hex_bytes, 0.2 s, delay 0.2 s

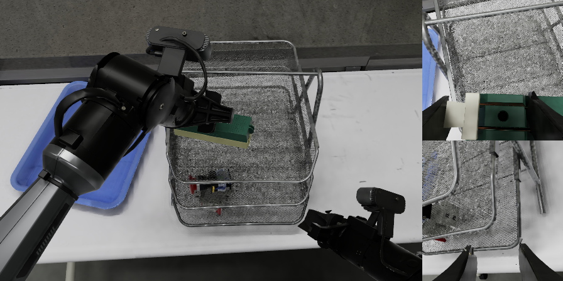R 185 612 268, -42 58 70, 84 55 6, 36. L -34 443 372, 19 80 57, 96 -5 -26, 60. Camera 735, 0 82 58, 100 0 0

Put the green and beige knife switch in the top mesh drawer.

800800800809808804A4982D8518317FC7F6804CD4
